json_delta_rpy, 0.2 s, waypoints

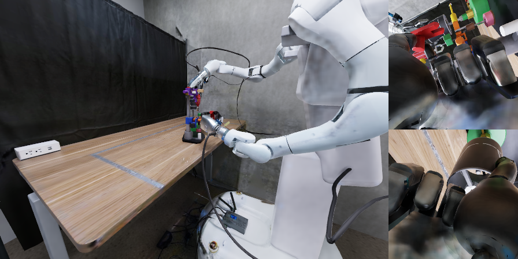R 592 -113 248, -3 4 -100, -82 -57 0, 81, tips -34 -117 246, -33 -217 246, -5 -143 145, 21 -137 143, 37 -147 131. L 351 81 186, 26 -93 26, 95 19 -26, 12, tips -39 156 227, -40 181 227, -20 155 132, 0 156 130, 15 166 116. Camera 20 779 294, 52 -82 -26, -84 -54 0

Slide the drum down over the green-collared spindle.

{"right": {"position": {"x": -0.1, "y": 1.1, "z": -6.8}, "rotation": {"roll": 0.1, "pitch": 0.1, "yaw": 0.1}, "grip": 0.40, "index": {"index_x": 0.1, "index_y": 0.2, "index_z": 0.1}, "middle": {"middle_x": 0.1, "middle_y": 0.2, "middle_z": 0.2}, "ring": {"ring_x": -0.1, "ring_y": -0.1, "ring_z": -0.2}, "little": {"little_x": 0.0, "little_y": -0.1, "little_z": -0.1}}, "left": {"grip": 0.00, "thumb": {"thumb_x": -0.1, "thumb_y": -0.2, "thumb_z": 0.1}, "index": {"index_x": 0.0, "index_y": -0.1, "index_z": 0.0}, "ring": {"ring_x": 0.0, "ring_y": 0.0, "ring_z": 0.1}}}
